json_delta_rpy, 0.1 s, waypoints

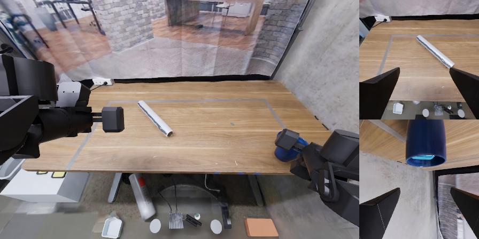R 335 -415 165, 75 -55 -37, 59 81 0, 86. L 353 258 268, 76 1 -65, 1 -100 0, 86. Camera 88 20 540, 68 1 -73, 1 -100 -1

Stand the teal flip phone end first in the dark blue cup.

{"right": {"position": {"x": -13.7, "y": 14.0, "z": 15.1}, "rotation": {"roll": 0.0, "pitch": 0.1, "yaw": 1.1}}, "left": {"position": {"x": 0.0, "y": 0.0, "z": 0.4}, "rotation": {"roll": 0.0, "pitch": -0.1, "yaw": 0.0}}}
